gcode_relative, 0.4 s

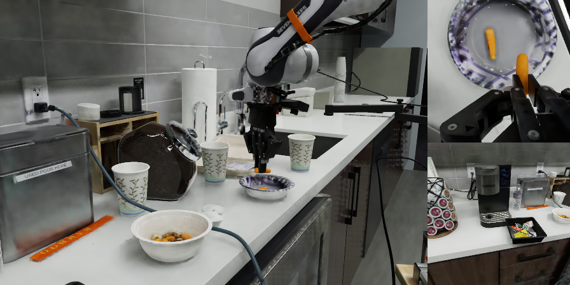R 435 -371 90, 2 -1 -100, -64 76 -2, 13. Camera 380 620 372, 17 -96 -21, -98 -18 0

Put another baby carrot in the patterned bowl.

G91 G1 X-4.4 Y-13.3 Z-4.3 A0.2 B0.1 C-1.8 S0.0
